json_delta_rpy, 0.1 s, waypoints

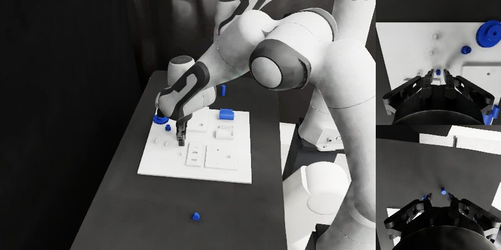R 389 -470 98, 2 1 -100, -99 -11 -2, 44. L 502 -126 31, 0 -1 -100, 4 -100 1, 29. Camera 345 798 880, 11 -76 -64, -99 -15 0

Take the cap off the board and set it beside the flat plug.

{"right": {"position": {"x": -14.0, "y": 21.7, "z": 10.2}, "rotation": {"roll": -0.1, "pitch": 1.1, "yaw": 8.7}}, "left": {"position": {"x": -0.5, "y": 0.9, "z": 0.2}, "rotation": {"roll": 0.2, "pitch": 0.0, "yaw": -0.1}, "grip": 0.35}}
